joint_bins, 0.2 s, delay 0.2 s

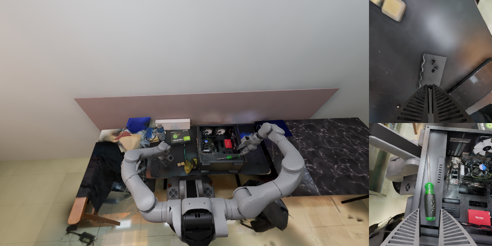R joints 52 -69 -159 -77 39 16 74, 456 -410 292, -3 35 -94, 100 8 0, 38. L joints -5 41 127 -94 4 21 -54, 525 263 49, 14 18 -97, -80 60 0, 6. Camera -103 38 1414, 62 0 -78, -3 -100 -2

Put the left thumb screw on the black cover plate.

128 128 128 128 128 128 128 85 132 125 128 134 128 127 131 0
